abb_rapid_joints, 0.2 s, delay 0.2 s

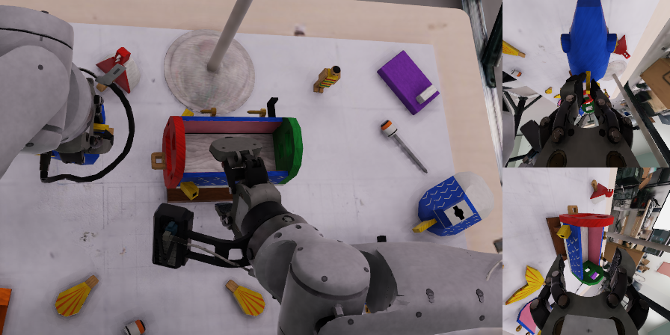R joints -49 -67 -3 -103 -105 3 71, 337 22 149, 70 19 -69, 70 3 71, 90. L joints 54 -44 -38 -101 -112 48 51, 389 185 167, 19 -23 -95, 97 -8 21, 7. Camera 147 199 852, 26 -28 -92, -8 -96 27
T_ROB_R: MoveAbsJ [-49.1,-66.8,-2.5,-103.1,-104.8,2.7,71.3], vmax, fine, tool0;
T_ROB_R: g_MoveTo 89.6;
T_ROB_L: MoveAbsJ [53.8,-44.2,-37.7,-101.1,-111.8,47.9,50.8], vmax, fine, tool0;
T_ROB_L: g_MoveTo 7.3;

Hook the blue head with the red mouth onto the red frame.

T_ROB_R: MoveAbsJ [-50.1,-66.8,-1.6,-103.0,-105.4,2.0,70.9], vmax, fine, tool0;
T_ROB_R: g_MoveTo 90.1;
T_ROB_L: MoveAbsJ [50.1,-43.6,-36.7,-96.1,-125.7,49.7,45.3], vmax, fine, tool0;
T_ROB_L: g_MoveTo 0.0;
